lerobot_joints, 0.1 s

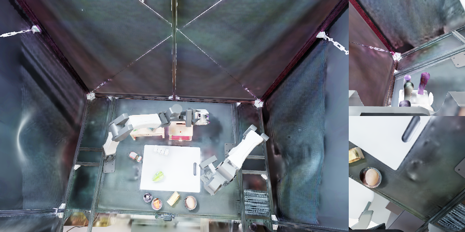R joints 51 75 78 -86 0 106, -202 -251 195, -9 9 -99, 51 -85 -12, 73. L joints 22 117 80 23 17 36, 232 -173 154, 13 -96 -23, -86 0 -51, 44. Camera -277 -31 1345, 39 1 -92, 2 -100 0
{"right_j1.pos": 50.8, "right_j2.pos": 74.9, "right_j3.pos": 77.9, "right_j4.pos": -85.6, "right_j5.pos": 0.1, "right_j6.pos": 105.9, "right_grip.pos": 99, "left_j1.pos": 22.5, "left_j2.pos": 116.9, "left_j3.pos": 80.1, "left_j4.pos": 22.7, "left_j5.pos": 16.9, "left_j6.pos": 35.8, "left_grip.pos": 60}

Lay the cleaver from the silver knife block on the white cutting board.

{"right_j1.pos": 51.1, "right_j2.pos": 72.9, "right_j3.pos": 77.9, "right_j4.pos": -87.4, "right_j5.pos": 0.1, "right_j6.pos": 106.2, "right_grip.pos": 98, "left_j1.pos": 22.5, "left_j2.pos": 116.9, "left_j3.pos": 80.1, "left_j4.pos": 22.8, "left_j5.pos": 16.9, "left_j6.pos": 35.8, "left_grip.pos": 60}
